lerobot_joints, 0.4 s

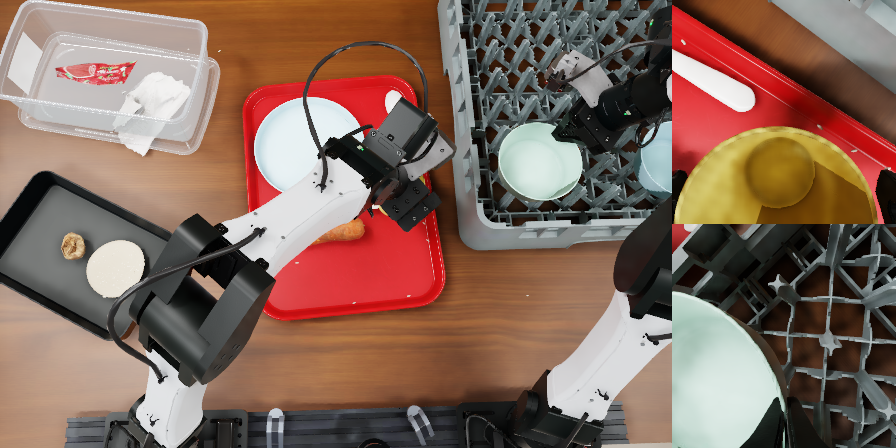R joints -18 120 107 -77 -22 -65, 406 -314 144, 11 37 -92, 73 -66 -17, 4. L joints -41 118 86 -32 5 11, 356 -88 80, 26 -36 -90, -81 -59 0, 92. Camera 43 32 891, 30 -2 -95, -3 -100 1
{"right_j1.pos": -18.0, "right_j2.pos": 119.8, "right_j3.pos": 107.4, "right_j4.pos": -76.9, "right_j5.pos": -22.3, "right_j6.pos": -65.0, "right_grip.pos": 4, "left_j1.pos": -41.3, "left_j2.pos": 118.3, "left_j3.pos": 86.3, "left_j4.pos": -31.8, "left_j5.pos": 4.8, "left_j6.pos": 10.7, "left_grip.pos": 99}

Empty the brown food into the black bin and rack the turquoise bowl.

{"right_j1.pos": -17.9, "right_j2.pos": 119.8, "right_j3.pos": 106.8, "right_j4.pos": -76.5, "right_j5.pos": -22.0, "right_j6.pos": -65.1, "right_grip.pos": 0, "left_j1.pos": -41.4, "left_j2.pos": 118.3, "left_j3.pos": 85.7, "left_j4.pos": -31.7, "left_j5.pos": 4.2, "left_j6.pos": 10.5, "left_grip.pos": 100}
